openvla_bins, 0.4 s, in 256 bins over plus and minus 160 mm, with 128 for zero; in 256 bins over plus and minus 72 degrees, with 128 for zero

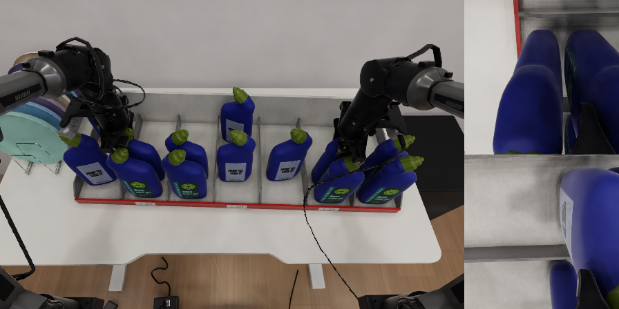R 251 -15 634, -2 51 86, -3 86 -51, 34. L -248 -28 638, 0 54 84, 3 -84 54, 34. Camera 725, 1 -51 -86

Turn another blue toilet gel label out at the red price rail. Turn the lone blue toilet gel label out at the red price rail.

128 128 128 128 129 127 125 128 128 128 129 128 129 126
